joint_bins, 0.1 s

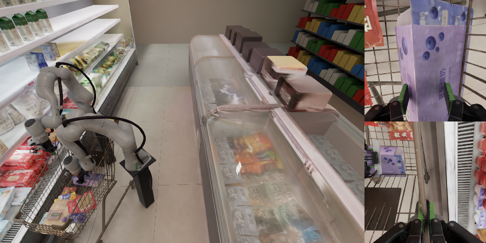R joints 26 13 10 -129 -5 139 1, 427 -91 309, -3 -4 -100, 63 -77 1, 10. L joints -26 47 -14 -134 -36 178 54, 330 108 55, -12 -16 -98, -79 -58 19, 59. Camera 408 1348 1426, -57 -54 -62, -69 72 0

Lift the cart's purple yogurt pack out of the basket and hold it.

128 128 128 128 128 128 128 0 121 125 131 125 126 131 125 170
